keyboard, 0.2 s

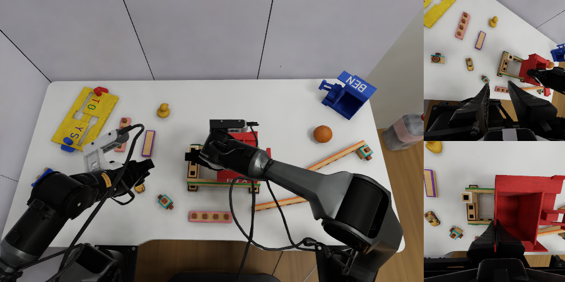R -9 709 249, -1 97 23, 100 2 -4, 3. L -200 612 182, 23 89 40, 87 -37 32, 38. Camera 854, -3 92 40, 100 4 0

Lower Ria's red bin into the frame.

R> d2 f5 x3 L> x1
